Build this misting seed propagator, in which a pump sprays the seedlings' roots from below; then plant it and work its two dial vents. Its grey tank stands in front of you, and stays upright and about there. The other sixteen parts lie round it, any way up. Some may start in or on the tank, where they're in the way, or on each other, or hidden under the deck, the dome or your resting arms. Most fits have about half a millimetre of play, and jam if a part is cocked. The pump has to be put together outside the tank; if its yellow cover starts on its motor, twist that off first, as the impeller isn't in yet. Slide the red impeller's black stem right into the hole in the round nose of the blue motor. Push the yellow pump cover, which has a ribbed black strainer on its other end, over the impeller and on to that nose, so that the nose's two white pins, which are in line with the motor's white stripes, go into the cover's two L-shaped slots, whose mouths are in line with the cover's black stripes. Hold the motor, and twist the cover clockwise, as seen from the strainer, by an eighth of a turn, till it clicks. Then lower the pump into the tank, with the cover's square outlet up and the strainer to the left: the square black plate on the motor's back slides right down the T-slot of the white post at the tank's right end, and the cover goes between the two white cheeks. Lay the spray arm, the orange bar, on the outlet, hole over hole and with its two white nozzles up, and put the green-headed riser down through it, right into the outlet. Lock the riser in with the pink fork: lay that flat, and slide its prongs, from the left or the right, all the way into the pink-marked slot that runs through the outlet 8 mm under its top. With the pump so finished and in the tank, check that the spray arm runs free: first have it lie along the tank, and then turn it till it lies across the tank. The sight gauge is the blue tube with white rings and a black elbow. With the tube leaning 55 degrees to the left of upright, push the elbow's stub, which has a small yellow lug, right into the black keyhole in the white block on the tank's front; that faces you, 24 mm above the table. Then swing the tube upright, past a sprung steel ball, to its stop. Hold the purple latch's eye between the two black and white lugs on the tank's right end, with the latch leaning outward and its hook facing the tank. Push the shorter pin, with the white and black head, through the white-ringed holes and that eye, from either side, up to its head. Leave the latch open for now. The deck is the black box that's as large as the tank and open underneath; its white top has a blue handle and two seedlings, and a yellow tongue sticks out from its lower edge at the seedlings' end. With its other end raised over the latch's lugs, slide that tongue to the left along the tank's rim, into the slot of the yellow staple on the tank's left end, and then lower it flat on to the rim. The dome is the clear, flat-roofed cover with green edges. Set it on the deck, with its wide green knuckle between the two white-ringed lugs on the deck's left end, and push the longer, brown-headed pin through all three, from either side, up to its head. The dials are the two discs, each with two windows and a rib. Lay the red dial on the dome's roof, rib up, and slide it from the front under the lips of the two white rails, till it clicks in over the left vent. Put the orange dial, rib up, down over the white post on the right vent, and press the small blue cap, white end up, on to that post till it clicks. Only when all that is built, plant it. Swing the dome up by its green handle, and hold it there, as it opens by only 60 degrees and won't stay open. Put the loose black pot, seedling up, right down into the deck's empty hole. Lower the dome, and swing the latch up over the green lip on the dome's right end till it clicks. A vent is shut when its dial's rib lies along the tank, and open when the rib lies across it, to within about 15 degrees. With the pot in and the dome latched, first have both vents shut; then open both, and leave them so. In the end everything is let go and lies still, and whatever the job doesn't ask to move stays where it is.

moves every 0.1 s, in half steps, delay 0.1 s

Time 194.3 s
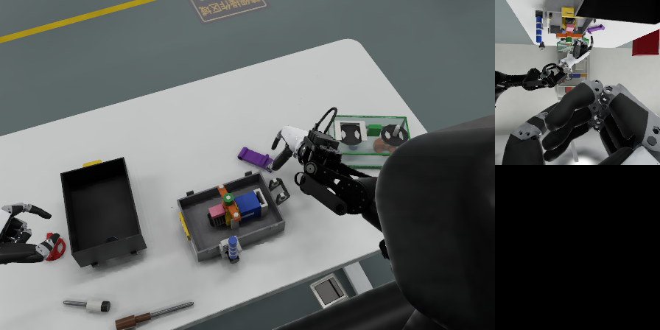C556 R514731413423562516522502597050e574680332 L420680343582528551447500585034e433658238

hold
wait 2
R496510501
R491520501
R489522501
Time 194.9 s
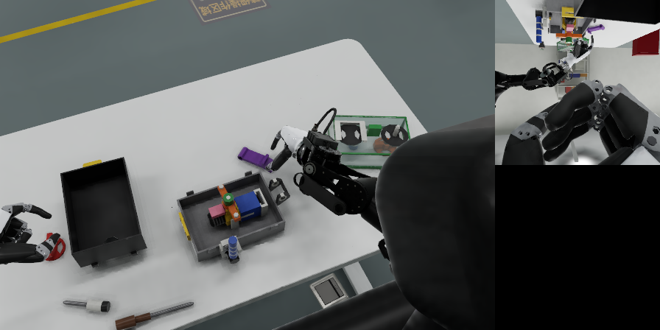C556 R513733414423561517523502597050e574679333 L420680343582528551447500585034e433657238

R489516501
R492512499
R494514500
R494514500
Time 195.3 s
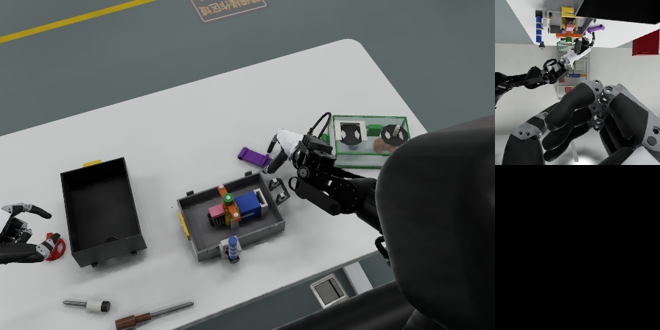C556 R511736414423561517523502597050e572677334 L420680343582528551447500585034e433657238

R494512500
R496508501501500498460
R496504499501500498460
R498502499500500500469
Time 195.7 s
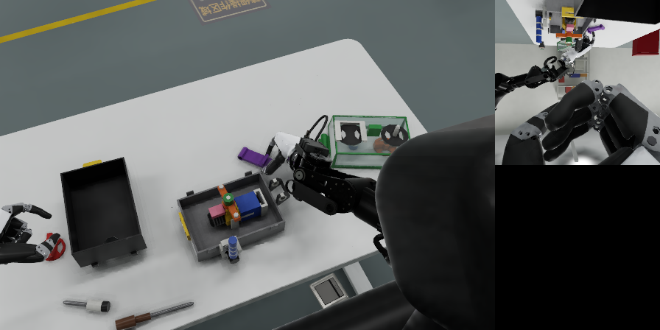C556 R510737414423562517523502597032e571676335 L420680343582528551447500585034e433657238

R500502500500500500474
R500500500500500500474
R501500498500500500474
hold
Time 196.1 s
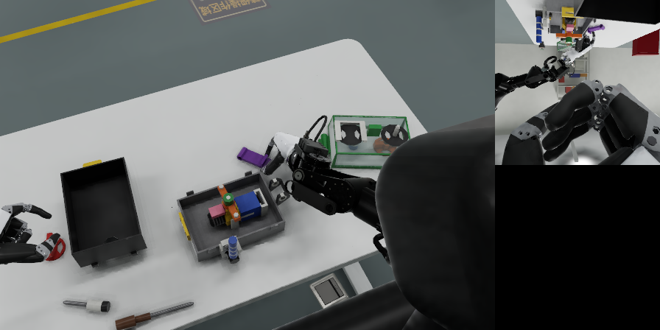C556 R510737414423562517523501597031e572676336 L420680343582528551447500585034e433658238

hold
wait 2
R504470499499492502490 L508488507506498489500
R507442498500484506490 L517478514511496478500
R510432503504484508490 L518478514513496479500
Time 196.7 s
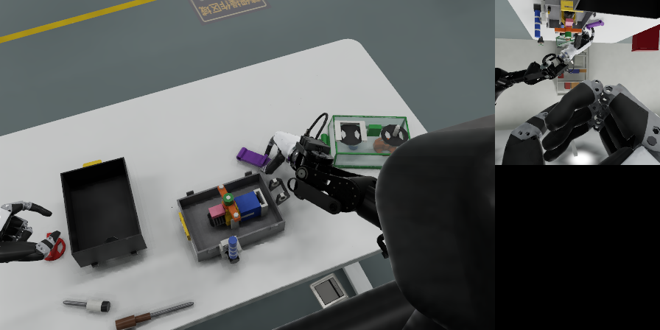C556 R510732413421560512516502599031e576677336 L422677344583520553446501584034e434659239

R527442496503478499490 L518474514514496475508
R540446488501470490490 L520468517519494468508
R550450489502468486490 L516466516517492466505
R548454488502468488490 L515468513517492466500
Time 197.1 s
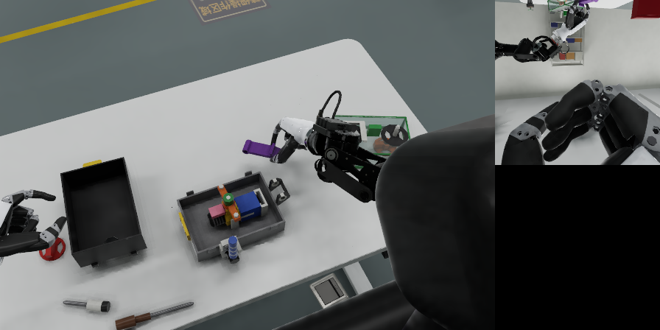C556 R517721411423564496497502600031e588676339 L425670347582496558443502582039e437663240

R548454488502470486490 L510468509517492466500
R552452487502472482490 L506470508515492465500
R551448485502472480490 L500470506515492465500
R550446487504472480490 L498470506515492465500
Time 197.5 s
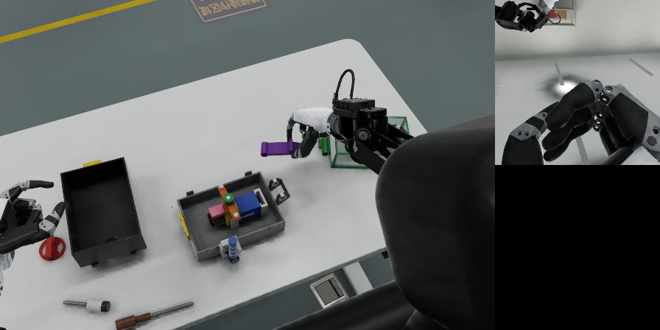C556 R527712407434573481476504597031e598672342 L425663349574469560439507579039e441668240

R529466495504484489490 L499486504509494480500
R529466495503484490490 L497488501509494480500
R539460483500474485490 L490478499512492470500
R550448487504470482490e556430529 L485478500514490464500
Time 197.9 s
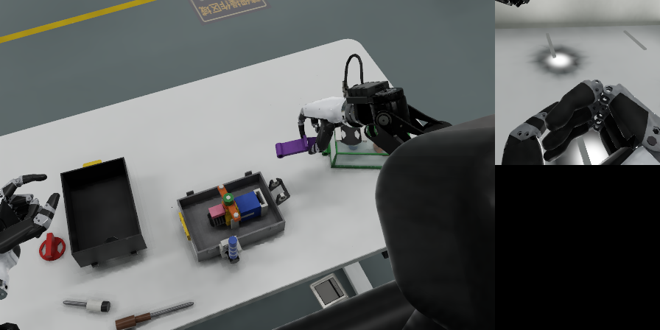C556 R534704404445579472461506592031e605665346 L424659349563451561436513576039e445672241

R550448487502470482490e558420529 L484480499514490464500
R556448491504472480490 L482486496512490464500e518514497
R552448489504472482490 L481488494512492464500e516512497
R532468493501482490490 L477492493511492466500
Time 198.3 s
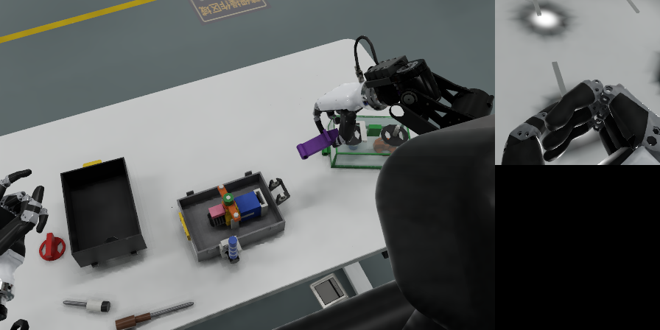C556 R543695400463585462443511581031e614652350 L419655348543432559436523573039e448675241

R515486505501496496490 L475494492510490463500
Re509472505 L473500491510490463500
Re509466505 L474502490510490463500
R506498506 L472506489510490463500
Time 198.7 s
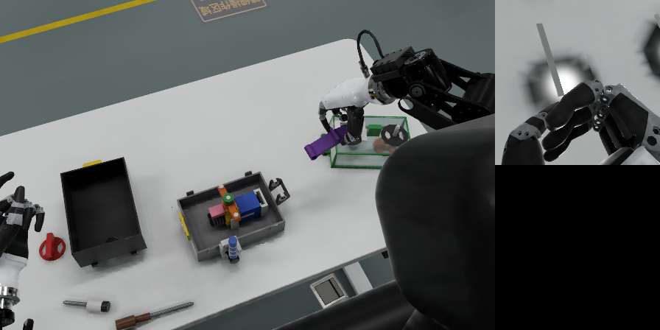C556 R545693400465585461441512580031e617645351 L413654346519419556438534570039e453678241

R501498503 L473508487510492463500
L473512487510492463500
Re507464504 L473514487508490463500
Re509458505 L473520487508492463500
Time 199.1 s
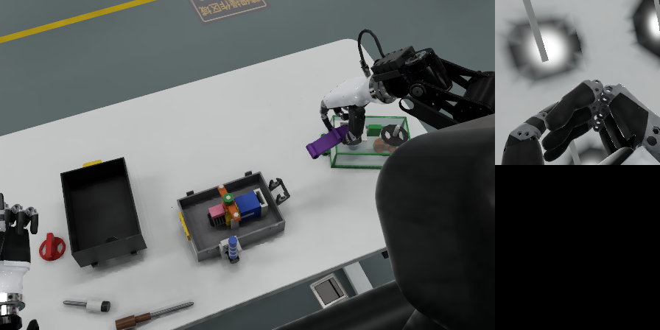C556 R545693400465585461441512580031e618643352 L407655344496414551443544569039e457680242

R506496506 L473522485510492463500
L473528485508492463500
L478530484508492463500e517506493
Re504468501 L480530485508492463500e514504490
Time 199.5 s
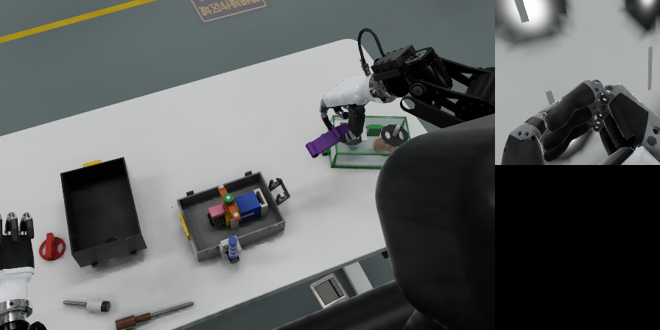C556 R545693400465585461441512580031e618639352 L400660340467417544453555569039e462683242

Re506466502 L478534483506492462500
R505498504 L480536483508494463500
L484538484508494463500
L487542483508494463500
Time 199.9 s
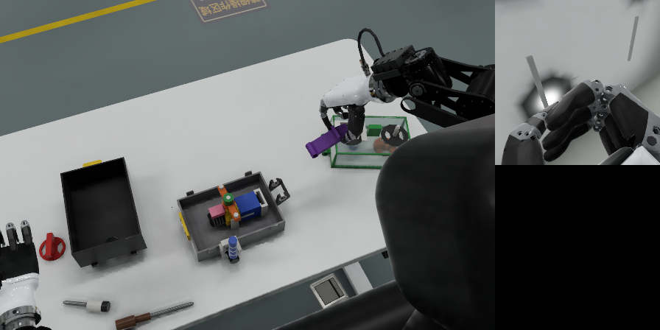C556 R545693400465585462441512580031e619636352 L396668337443427538466563570039e465684241

L488542484508494463500e511500487
Re501474503 L492544485508494461500e506498483
Re501472503 L491544482507494465500
R503498503 L495544484507494465500
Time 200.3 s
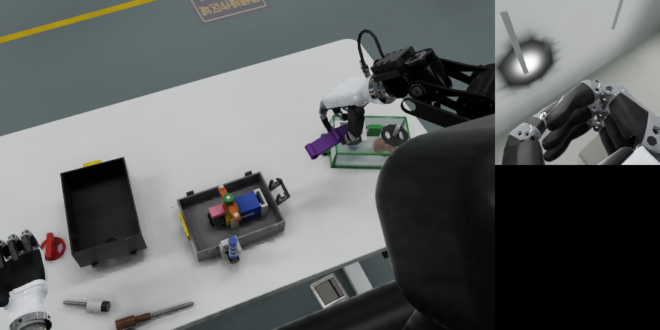C556 R545693400465585462441512580031e619634353 L393676334423444531481566572039e468685240

L499548485508494463500
L502548486508494463500e509500486
L504548487510496461500e504496482
L505546485507496465500
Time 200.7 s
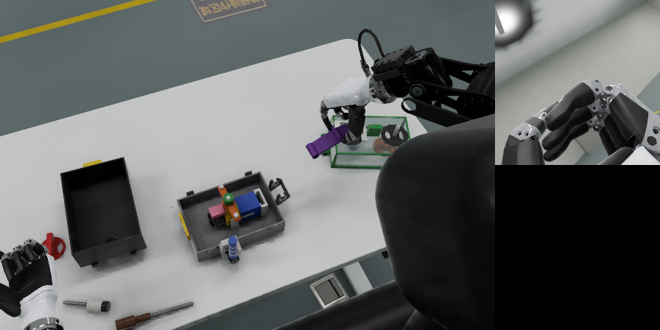C556 R545693400465585461441512580031e619633353 L393685331411463526495565576039e471685239

Re500480500 L507546485507496465500
Re500480500 L514546488510496463500e510500489
L516546488512494464500e506496483
L507526492504496480500
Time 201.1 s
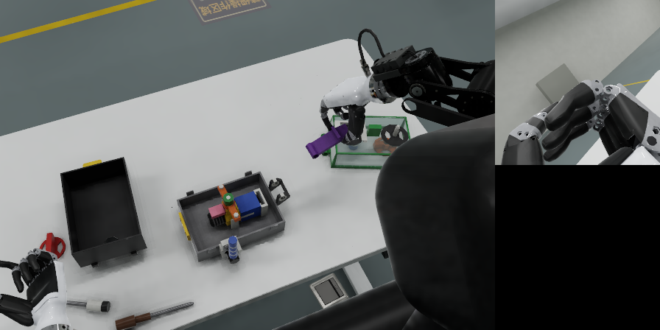C556 R545693401465585462441512580031e619630353 L396696328403490520511558581039e474685237

L508520494504498482500
L512522495507498477500
L514524494507498477500e493494483
L508514496504498487500e480488477
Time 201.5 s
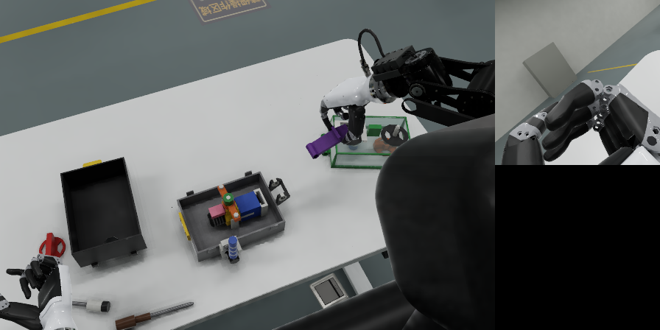C556 R545693400465585462441512580030e619630353 L398701328402504519519552583039e474685235

Re498484499 L501508492502498494500
Re498484499 L504508495503498490500
L509512499504500489500
L507508498505500491500e483492486
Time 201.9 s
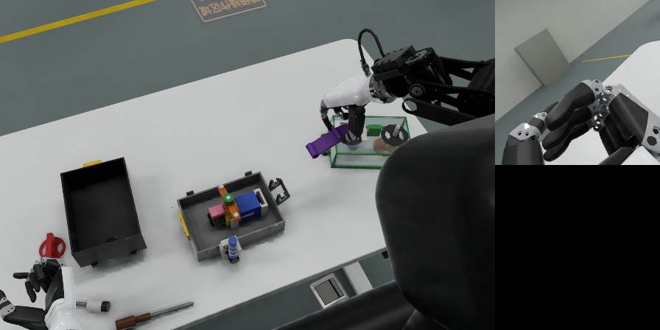C556 R545693401465585462441512580030e618628353 L399703327402510518521550584039e472684233

L507508498504498493500e478488483
L498508493500498494500
L501508496502498492500
L503504499
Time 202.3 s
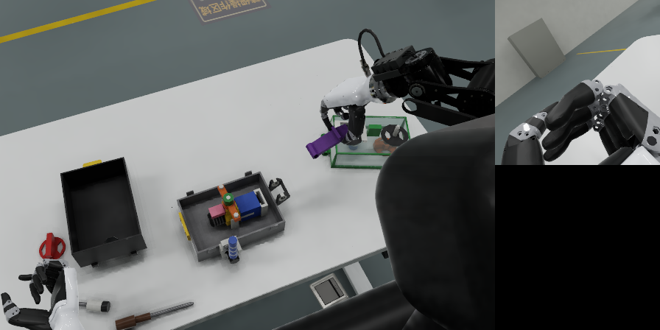C556 R545693400465585462441512580030e618628353 L400705326403516518523547585039e470683231

Le490494493
Le488494492
L497498497
hold
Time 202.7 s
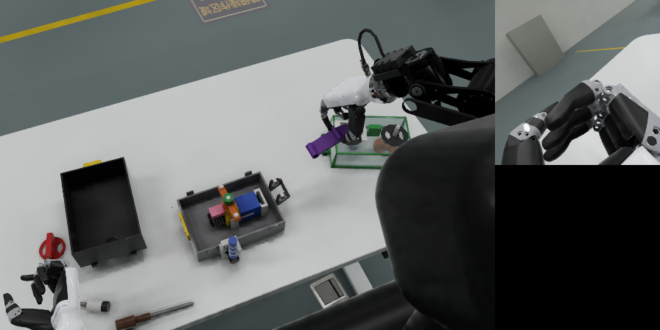C556 R545693400465585462441512580030e618628353 L401706326403516518523546586039e470682230

L509514497506498483500
L524530497510498468500
L533534496514498464500
L533532496514496464500e506496487
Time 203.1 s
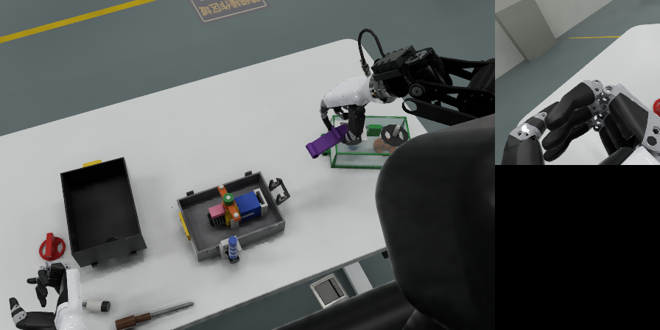C556 R545693400465585462441512580030e618628353 L403709326406529518528538588039e471683230

L535528496514496463500e500494485
L529522495512496468500
L518514497508498482500
L519514500508498482500
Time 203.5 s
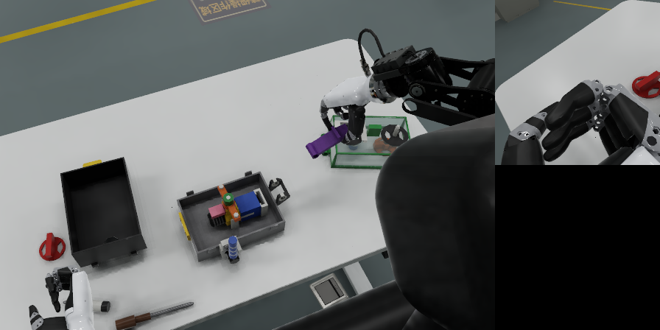C556 R545693400465585462441512580030e618628353 L410715325416550519534521592039e473682228

L519512500511496478500e491492489
L521512499509496478500e486490485
Re498488499 L508504496503498490500
Re498486499 L509504499504500493500
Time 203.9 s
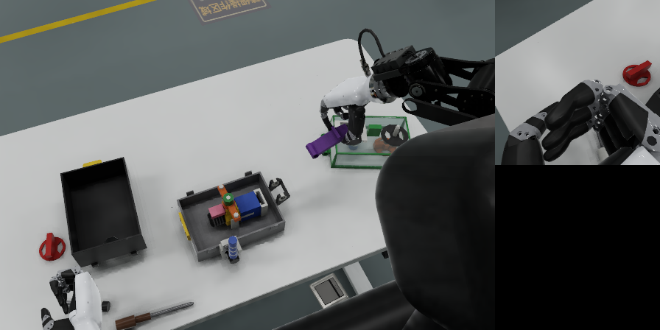C556 R545693400465585461441512580030e618628353 L413717325422559521534511594039e473682226

L511504499506500489500
L511506499506498487500e489492490
L511506499506498489500e484492491
L507502498502498492500
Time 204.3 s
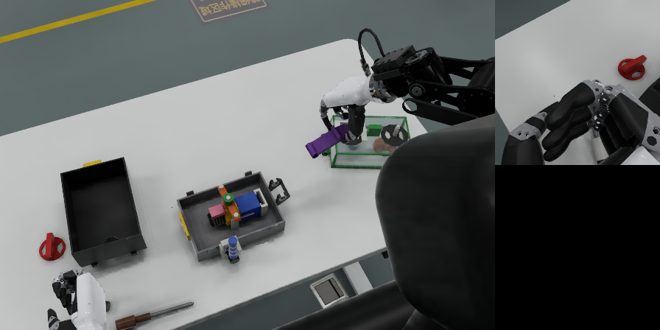C556 R545693400465585462441512580030e618627353 L416718325427565523534504594039e472681225

L509504499503498490500
L508502501504500493500
L504502499e489494494
Le487494496
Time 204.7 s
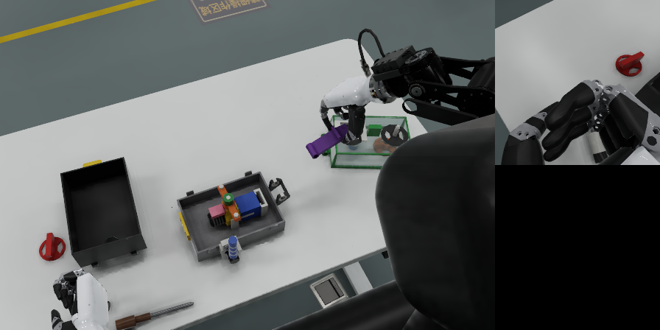C556 R545693400465585462441512580030e618626353 L417719325430567524533500594039e472680225

hold
hold
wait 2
L518522508
L539542517
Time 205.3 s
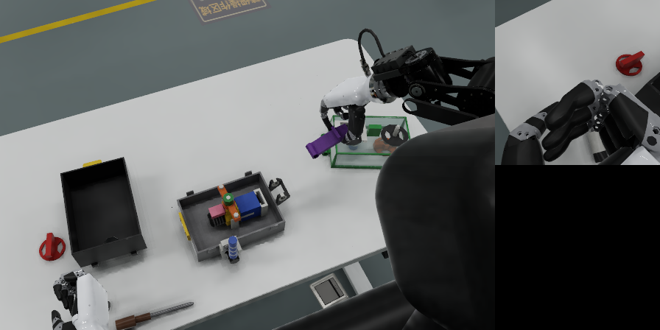C556 R545693400465585462441512580030e618626353 L417719325430567524533501594039e471680224

L548548522
L529526516501498498500
L517526512e488502511
L515530511e479500512
